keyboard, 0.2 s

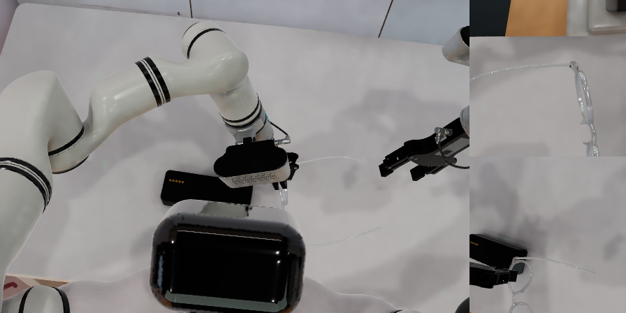R 255 809 348, -45 89 -8, 88 46 9, 56. L 75 903 366, 32 94 -13, -95 32 -3, 5. Camera 1017, 0 91 42, 100 0 0

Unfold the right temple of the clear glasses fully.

L> f1 s1 q3 j1 x5
